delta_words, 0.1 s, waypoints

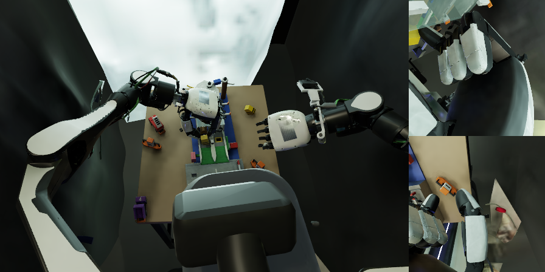R 212 639 353, 1 97 -25, 100 1 9, 28, tips 43 100 66, 46 46 72, 22 75 5, 35 74 -9, 46 75 -28. L 6 682 403, 15 66 -73, 99 -10 11, 18, tips 40 -96 71, 39 -51 72, 22 -73 14, 35 -74 -2, 50 -73 -16. Camera 765, 1 86 51, 100 -1 0

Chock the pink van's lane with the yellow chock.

R right 1 tipaway 0 open 4t500499500i500501500 L down 2 away 2 tipaway 0 close 18t500500500i500500500
